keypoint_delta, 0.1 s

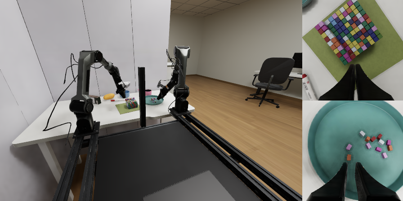R 69 391 980, -58 78 22, 19 -13 97, 12. L -229 345 891, 26 97 0, -12 3 -99, 0. Camera 442, 0 39 92, 100 0 0

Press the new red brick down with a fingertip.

R507510504489490494487495485 L500500500
